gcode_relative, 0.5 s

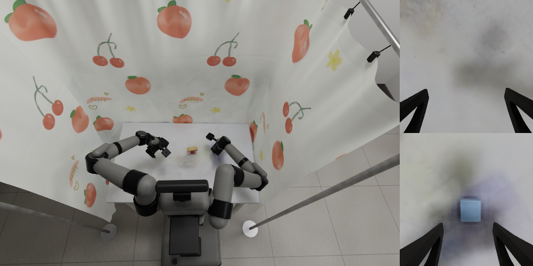R 426 -190 46, 15 20 -97, 77 -64 -1, 57. L 369 182 134, -9 -9 -99, -74 68 0, 89. Camera -199 -46 1370, 50 -2 -87, -2 -100 1

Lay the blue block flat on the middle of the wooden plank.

T1 G91 G1 X0.2 Y0.5 Z-0.6 A0.0 B0.0 C0.0 S57.5
T2 G91 G1 X0.0 Y0.0 Z0.0 A0.0 B0.0 C0.0 S90.0
